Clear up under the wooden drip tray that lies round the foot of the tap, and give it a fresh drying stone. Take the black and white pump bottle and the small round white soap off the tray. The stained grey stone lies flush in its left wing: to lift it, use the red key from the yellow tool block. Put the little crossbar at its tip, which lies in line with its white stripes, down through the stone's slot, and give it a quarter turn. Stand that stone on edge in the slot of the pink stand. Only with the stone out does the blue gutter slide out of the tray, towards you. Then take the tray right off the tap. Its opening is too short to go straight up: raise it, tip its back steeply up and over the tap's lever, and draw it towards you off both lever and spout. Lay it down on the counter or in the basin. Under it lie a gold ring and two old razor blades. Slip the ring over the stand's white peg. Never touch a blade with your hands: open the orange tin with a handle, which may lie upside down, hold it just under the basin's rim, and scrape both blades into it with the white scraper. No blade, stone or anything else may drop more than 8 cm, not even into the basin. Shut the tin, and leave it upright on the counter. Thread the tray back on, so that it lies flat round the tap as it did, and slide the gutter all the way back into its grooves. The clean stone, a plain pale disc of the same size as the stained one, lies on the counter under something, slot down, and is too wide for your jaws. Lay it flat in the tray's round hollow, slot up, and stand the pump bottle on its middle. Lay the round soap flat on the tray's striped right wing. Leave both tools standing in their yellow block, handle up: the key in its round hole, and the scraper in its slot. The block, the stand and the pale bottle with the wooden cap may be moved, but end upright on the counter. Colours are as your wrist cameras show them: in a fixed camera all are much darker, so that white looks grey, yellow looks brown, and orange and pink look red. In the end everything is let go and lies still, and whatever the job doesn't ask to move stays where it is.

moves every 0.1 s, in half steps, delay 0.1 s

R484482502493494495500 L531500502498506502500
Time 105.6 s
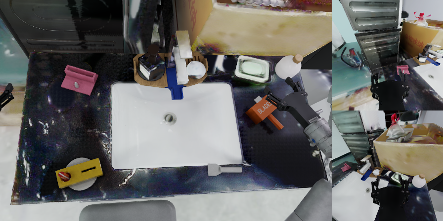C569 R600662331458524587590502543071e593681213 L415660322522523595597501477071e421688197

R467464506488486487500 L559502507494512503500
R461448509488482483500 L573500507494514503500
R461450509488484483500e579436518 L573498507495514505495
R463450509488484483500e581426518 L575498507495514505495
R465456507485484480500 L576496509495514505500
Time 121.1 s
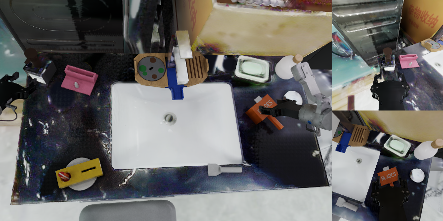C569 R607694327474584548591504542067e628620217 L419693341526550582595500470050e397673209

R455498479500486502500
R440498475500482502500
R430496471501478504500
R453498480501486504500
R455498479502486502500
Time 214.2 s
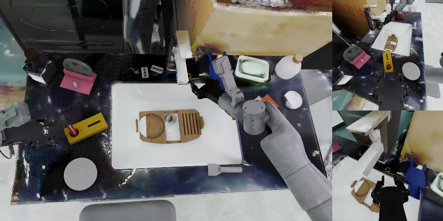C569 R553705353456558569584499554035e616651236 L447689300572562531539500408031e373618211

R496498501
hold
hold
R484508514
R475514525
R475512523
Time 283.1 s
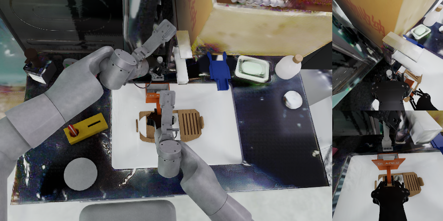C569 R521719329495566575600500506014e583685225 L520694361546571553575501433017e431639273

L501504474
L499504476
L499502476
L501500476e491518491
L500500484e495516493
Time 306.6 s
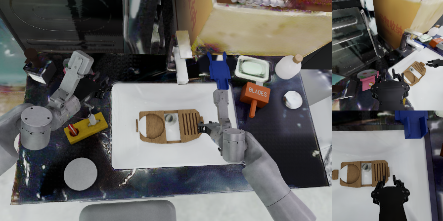C569 R566733323496586551600499509029e611665222 L476681339542551575587500451024e390653236

R494512501498498500500
R494514501
R494512503
R496510502498498500500
R498504502
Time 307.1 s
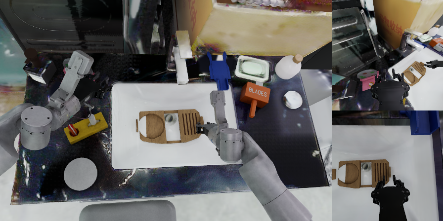C569 R565736323495587550599500510029e610666222 L476681339542551575587500451024e390653236

hold
hold
hold
R503516508
R506528515500502500500
R506526515
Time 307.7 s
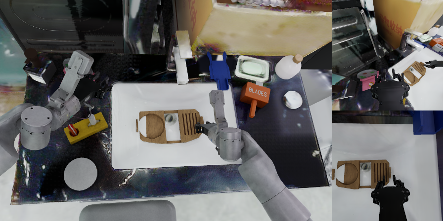C569 R566739324495587549599499510029e609667224 L476681339542551575587500451024e390653236

R502520514
R502518512
R499516510
R499510508
R499508508
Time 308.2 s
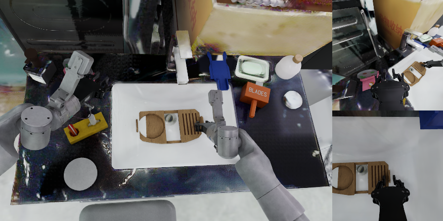C569 R566744326496587549599499510029e607669226 L476681339542551575587500451024e390653236

R501510508
R499512508
R501512508
R503508506
R506504503500502500471
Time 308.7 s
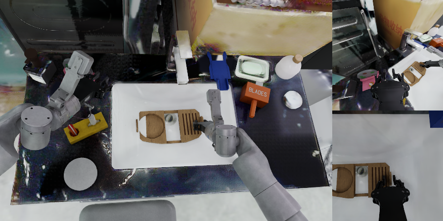C569 R565746328495587549599500510029e606669227 L476681339542551575587500451024e390653236

R506502501500502500471
R508502499500502498482
R506502497500502498494
R506500497500502498494
R506502497500500500494
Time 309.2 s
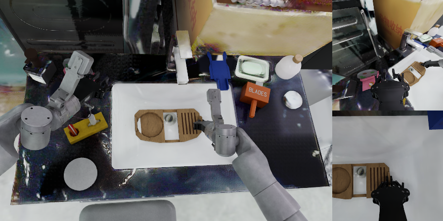C569 R565746329495587550600500509006e605670227 L476681339542551575587500451024e390653236

R504502498
R506502497
R506502497
R506504497
R506504497
R506502497
R506502497
R506504497
R504504498
R506504497
R506504497
R506502497
R506502497
R506488497
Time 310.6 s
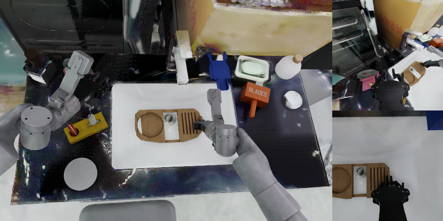C569 R565745329495586550600501510006e606669227 L476681339542551575587500451024e390653236

R504474498
R504442498504500499494
R502414500508500501495
R505406493522500501495
R504410487534498502495
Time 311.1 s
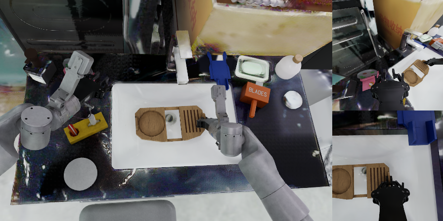C569 R565730329494582557600500509006e610665222 L476681339542551575587500451024e390653236

R505422477537498503495
R505426477535498504495e536456435
R506434481534498502495e527460442
R504440485535498504495
R503446492535498504495
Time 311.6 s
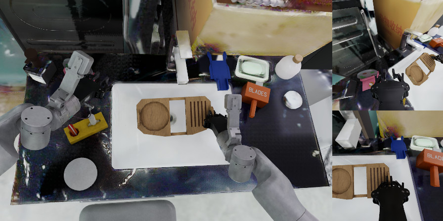C569 R566709326491558581599500510006e618656210 L476681339542551575587500451024e390653236

R504446498535498504495
R502450502535498504495
R505450505535500504495
R505452507535500504495
R505450509535500506495e485524474
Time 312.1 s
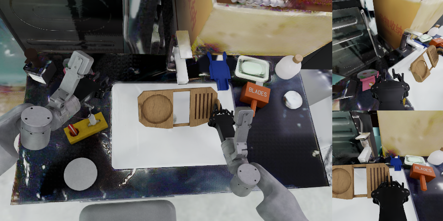C569 R567695328489527596599499512006e620653203 L476681339542551575587500451024e390653236

R505452509535500506495e479532476
R507452509537502505495
R504454516537502505495
R501458524537502507495
R501468526529502506495
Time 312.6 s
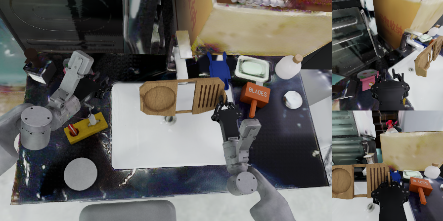C569 R568683331489494599599499511006e615660200 L476681339542551575587500451024e390653236

R501480522519500504495
R500484516512500502495
R500486514510500503495
R498486512510500503495
R500486512512500500495
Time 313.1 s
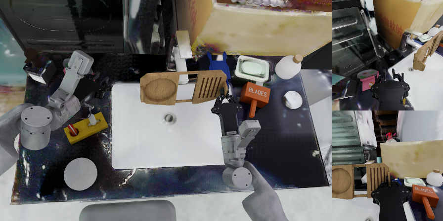C569 R568680335489483598599500511006e610667203 L476681339542551575587500451024e390653236

R500486512512500500495
R501490510508500501495
R501492504
R500494500
R500494500
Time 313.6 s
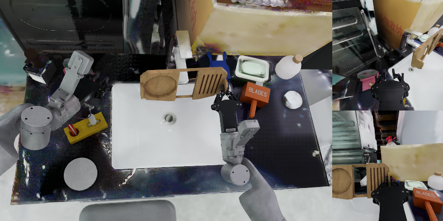C569 R567679337489478597599499511006e608670205 L476681339542551575587500451024e390653236

R500494500
R500494500
R500494500
R500494500
R500494500
R500496500
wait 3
R497498527
R495498553
R494498565
R494496565
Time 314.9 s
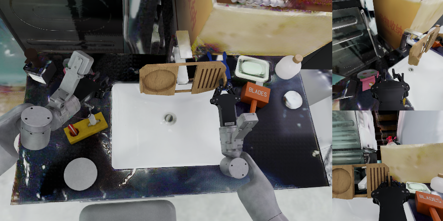C569 R567679345489477597599499512006e605672210 L476681339542551575587500451024e390653236

R492498566
R492498567
R493496557498502502495e467522540
R496496545e472516532
R497496537
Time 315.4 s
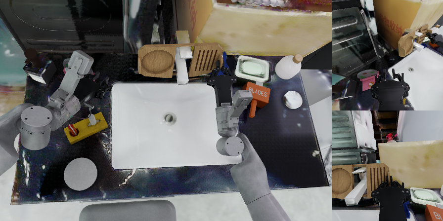C569 R565678359489478597599500511006e599677221 L476681339542551575587500451024e390653236

R497500537
R495500537496500499495
R495500537
R496498533486500500495
R496500531474500499495
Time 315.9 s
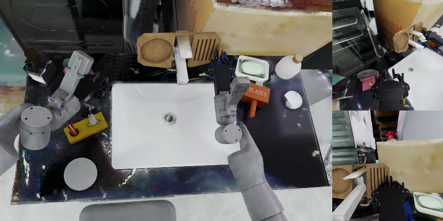C569 R564679368490484598599500510006e596677227 L476681339542551575587500451024e390653236

R497492523471498496495
R501490520473500495495
R500496514473500495495e506490515
R497500510471500496495
R499504506471500498495
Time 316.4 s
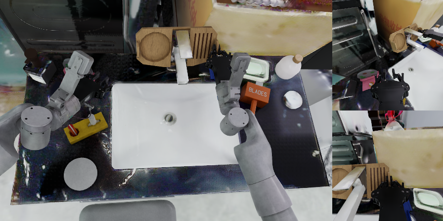C569 R563681372489512599599500511006e598674231 L476681339542551575587500451024e390653236

R500506502473500497495
R502508500473500495495
R500512498471500496495
R500514498471500496495
R498516500471500498495
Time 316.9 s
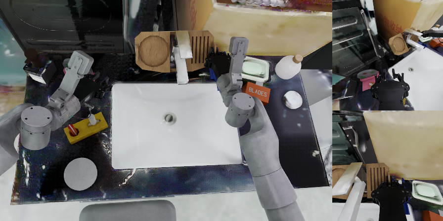C569 R563685371490539592599500511006e598672237 L476681339542551575587500451024e390653236

R498520502471500498495
R498524502471500498495
R496524502471500496495
R496524501471500496495
R494524503471500498495
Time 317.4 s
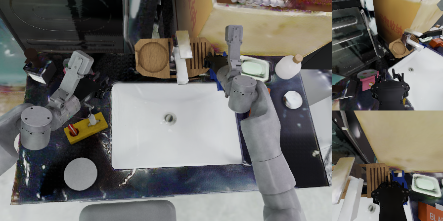C569 R562693371492562578599500511006e595669246 L476681339542551575587500451024e390653236

R495528505471500498495
R495528505471500498495
R494528503469500498495
R494526503473500497495e486462548
R494522503478500499495e495460539
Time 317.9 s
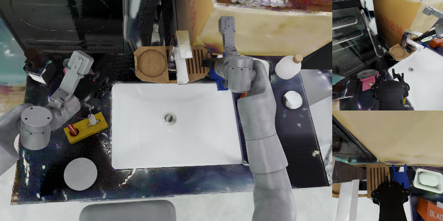C569 R561701371492581559599501511006e589665256 L476681339542551575587500451024e390653236

R506514503483500496495
R508510499490500497495
R501510494494500499495
R505514489494500499495
R507512491e519480504
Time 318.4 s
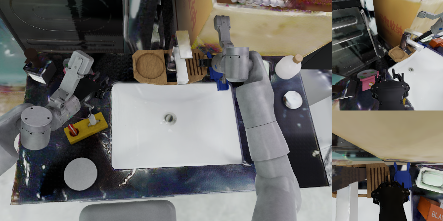C569 R561704370493586551599501511006e589659261 L476681339542551575587500451024e390653236

R507512495e523476503
R514512498
R510508499
R504506498
R504504498498500498521
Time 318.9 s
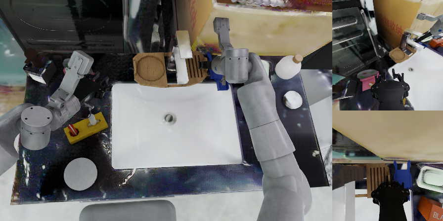C569 R562706370494586551599500511006e592657261 L476681339542551575587500451024e390653236

R504504498498500498521
R504504498498500498516
R501506496
R501506496
R501506496
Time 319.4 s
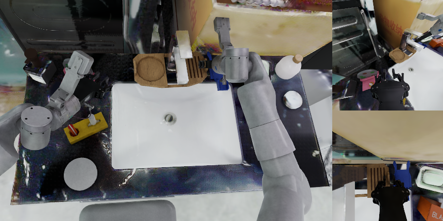C569 R562705370494586551599500511025e591656262 L476681339542551575587500451024e390653236

R501506496
R501506496
R502506498
R500504498
hold
hold
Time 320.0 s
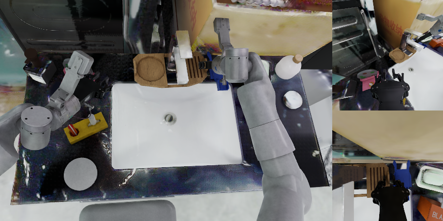C569 R562706369495586550599500511025e593657260 L476681339542551575587500451024e393655239

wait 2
R502470486 L519472536500484500500
R504440471 L539446572500468500500
R512448466508500501506 L558440573504470498500
R526470464516502500506 L550458562502472498500
R527490462514502500500e570484445 L539474550500476500500
R533510460518502502509e580476431 L542506531502476500500
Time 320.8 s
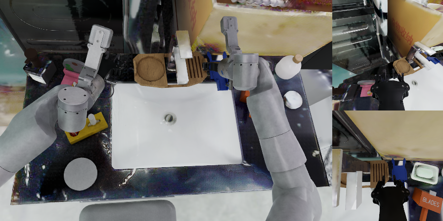C569 R563696362493582557599501511030e601656252 L485671355520551584597500476024e411661252

R547520460526502499509 L541542519500472500500e589542515
R541530457522502499506 L541556507498478498500e579542504
R533534456518500500510 L534558496498484498500
R531530460520500499509 L523566493498484500500
R533530460520502499506 L527572489498484500500
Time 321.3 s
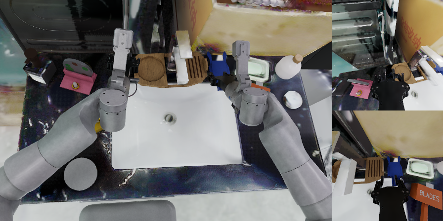C569 R571699354493567574600500510046e615652236 L493683357503550587600500496024e428668255

R524526467514502500500 L521554489498488500500e542528485
R521524471510500501509 L519544490498492500500e536524483
R517518476510500501509 L513540492500490498500
R519516477510500499506 L511538495500492500500
R514512482508500499500 L509532495498494500500
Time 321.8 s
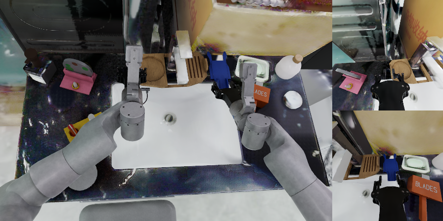C569 R576703348493557582600500509055e620649226 L497694356495550586600500505024e437673253

R512512484506500499500 L508524497500494500500
R508510487506500501500 L506518497
R507508489 L505518495500496500500
R505506491504500499500 L504514498
R505504493 L506514497498496500500
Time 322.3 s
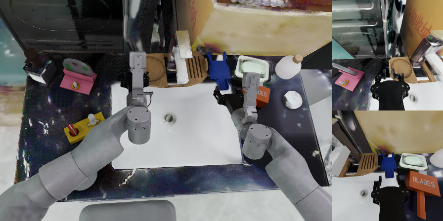C569 R578704346493552585600500508055e622647223 L499699355492550586600500509024e440674252

R505506491504500499500 L504514498
R505506491 L504512498500496500500
R501506494 L502508498
R499502496 L502502500
hold
